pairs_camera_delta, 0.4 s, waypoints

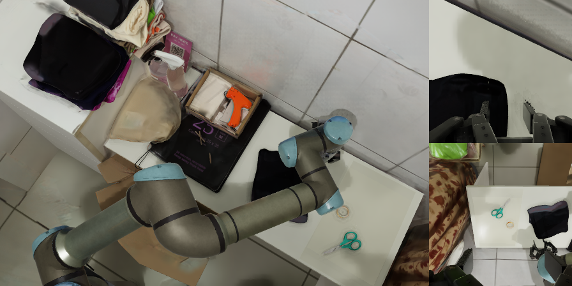R 314 348 967, 25 -13 96, -86 -49 16, 88. L 324 60 1461, 0 30 95, 99 10 -3, 46. Camera 1454, 0 -30 -95

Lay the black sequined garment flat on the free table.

L: position x=-26 y=-20 z=-56 rotation rx=+0.1 ry=+0.1 rz=+0.1 grip=+4
